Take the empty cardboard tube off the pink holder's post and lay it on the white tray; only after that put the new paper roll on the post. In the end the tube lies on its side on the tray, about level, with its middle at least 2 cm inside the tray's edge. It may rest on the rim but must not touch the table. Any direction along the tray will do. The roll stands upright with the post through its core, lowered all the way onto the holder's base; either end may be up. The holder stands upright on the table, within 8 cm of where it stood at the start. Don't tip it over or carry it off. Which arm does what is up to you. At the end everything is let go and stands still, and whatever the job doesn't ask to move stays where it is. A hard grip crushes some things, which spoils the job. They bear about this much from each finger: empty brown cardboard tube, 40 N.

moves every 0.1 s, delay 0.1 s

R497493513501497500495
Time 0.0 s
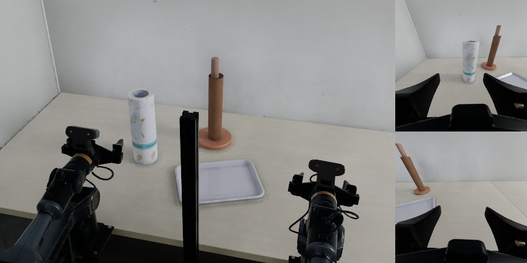C534 R582686471527527592596502471100 L435678508519514597598507480100

R494485526502494499495
R493478533504492498490
R491472538506492498490
R490472540507492498490
R489474540506492498492
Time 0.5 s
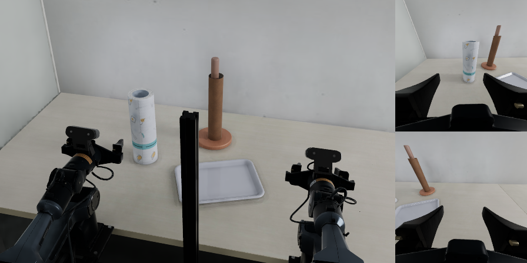C534 R579683481518528594598502480087 L435678508519514597598507480100

R487478540506492498500
R484482541506492499500
R482485540506491499500
R480488540506491499500
R478491541506491499500
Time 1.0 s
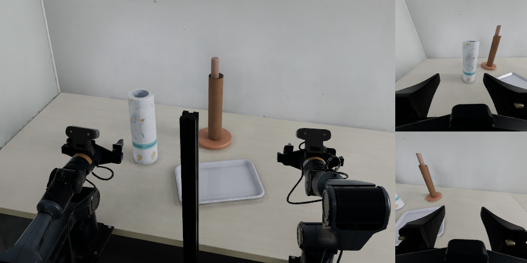C534 R574677496509523597600502491081 L435678508519514597598507480100

R477493539506491499500
R476496538506491499500
R474500538506491500500
R474503536505491500500
R473503535506492500500
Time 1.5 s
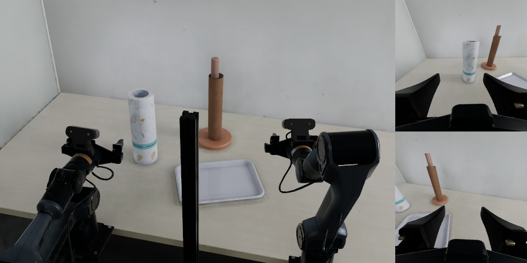C534 R565679512498521598600501502081 L435678508519514597598507480100

R472505535506492500500
R473507533506493500500
R473508533506493500500
R472509533505493500500
R473509531505494500500
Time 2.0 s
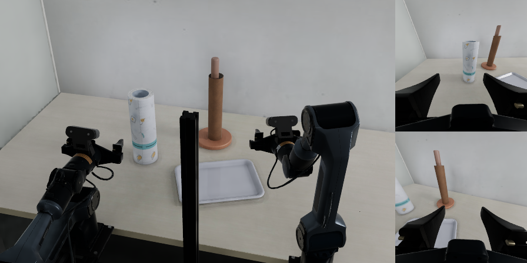C534 R555684526488516598599501512081 L435678508519514597598507480100

R472510530505494500500
R471511531505494500500
R472511530505494500500
R472511530505494500500
R471512530505495500500
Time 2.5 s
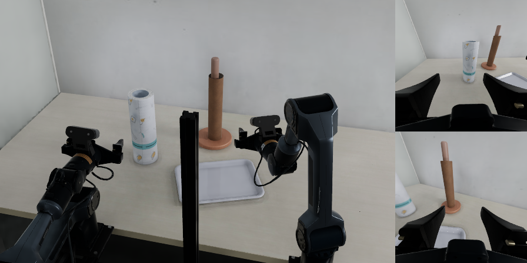C534 R542691539479513597598501521081 L435678508519514597598507480100

R471511528505495500500
R471510529505495500500
R472509529505495500500
R475508527505496500500
R482506520504497500500
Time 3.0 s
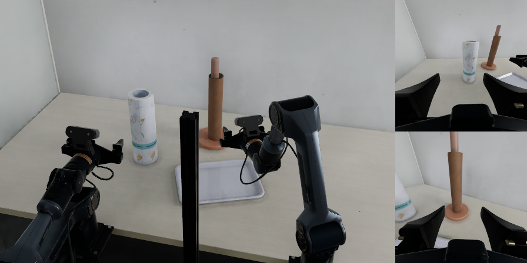C534 R531696551473509596596501527081 L435678508519514597598507480100

R485505517504498500500
R487504516503498500500
R488503515503498500500
R490502513503498500500
R491503510
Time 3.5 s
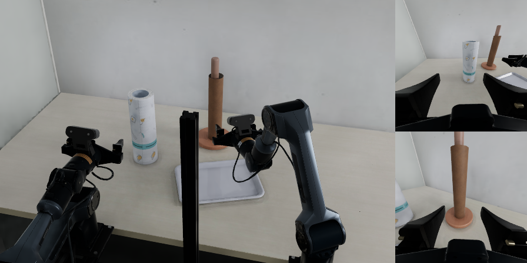C534 R527698557471505596596501529081 L435678508519514597598507480100

R492503508
R492504507
R492504508
R492505508
R494504506
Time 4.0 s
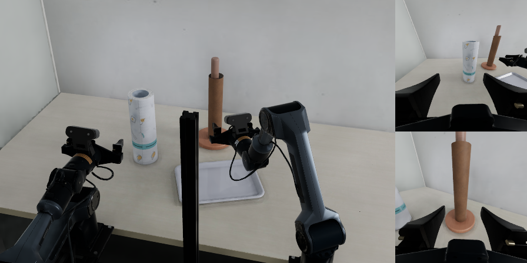C534 R524699561471504595596501529081 L435678508519514597598507480100

R496503503
R497502502
R498502501
R498502501
R498502501
R498502500
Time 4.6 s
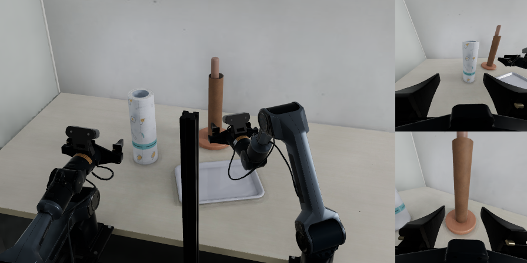C534 R524700562470504595595500530081 L435678508519514597598507480100

hold
hold
hold
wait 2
R495504513501499500500
R490508526
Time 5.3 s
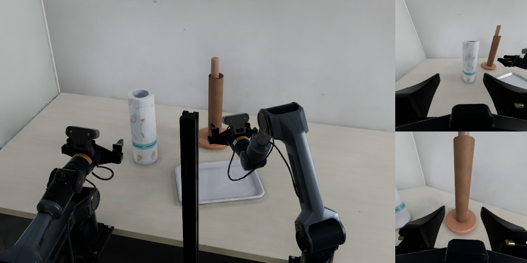C534 R523700563470504595595500530081 L435678508519514597598507480100

R488509534501500500500
R487509537
R487506538500499500495
R486503538500499500495
R491502524500500500490
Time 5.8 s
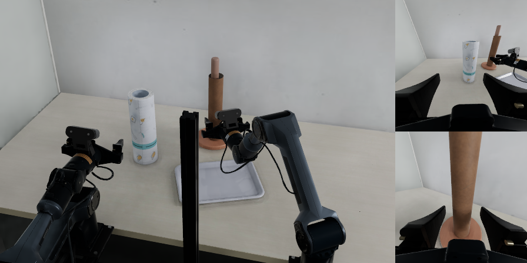C534 R518703577470502595595500530078 L435678508519514597598507480100

R497502511499500500490
R499502503499500500490
R500501501499500500490
R500500500500500500490
R500500500500500500490
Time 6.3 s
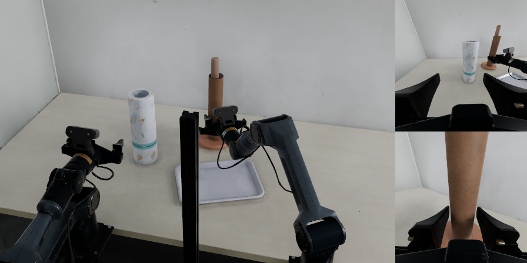C534 R516704582470502595595500530059 L435678508519514597598507480100

R500500500500500500490
R500500500500500500490
R500500500500500500490
R500500500500500500490
R500500500500500500495
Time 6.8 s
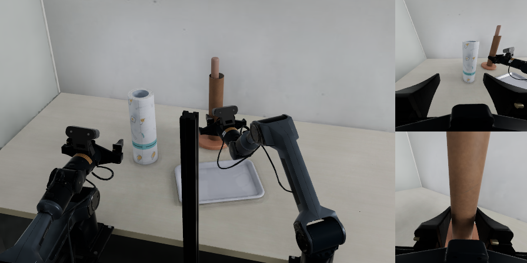C534 R516704582470502595595500530049 L435678508519514597598507480100

R500500500500500500495
R499485501500500500495
R499470502500500500505
R498448502
R498428502
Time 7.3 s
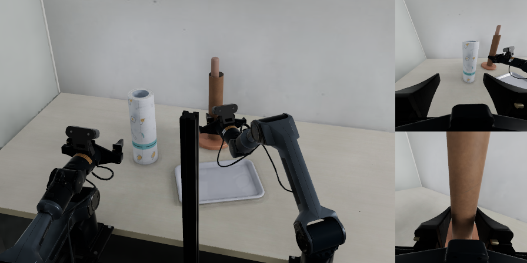C534 R516701582470504595595500530049 L435678508519514597598507480100

R498417501
R499415500
R501418498
R502421497
R503421497
